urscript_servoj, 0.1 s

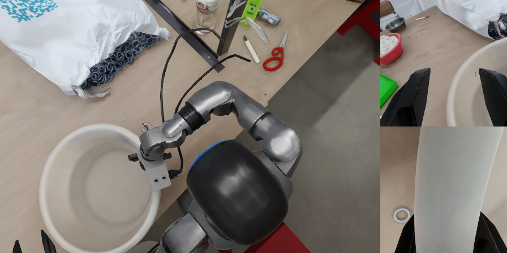R joints -84 -10 70 0 -6 18 71, 182 125 133, -14 34 -93, 33 90 28, 17. L joints 11 61 81 -3 -20 38 -77, 199 393 309, 93 -18 -30, -27 -92 -29, 45. Camera 101 42 923, 12 -10 -99, -63 -77 0
servoj([-1.4745, -0.1760, 1.2173, -0.0029, -0.1008, 0.3176, 1.2345]) # right
rq_move(203) # right
servoj([0.1942, 1.0717, 1.4201, -0.0567, -0.3428, 0.6637, -1.3398]) # left
rq_move(116) # left

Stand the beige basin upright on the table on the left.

servoj([-1.5445, -0.0765, 1.2866, 0.1503, -0.1965, 0.1715, 1.1747]) # right
rq_move(255) # right
rq_move(112) # left
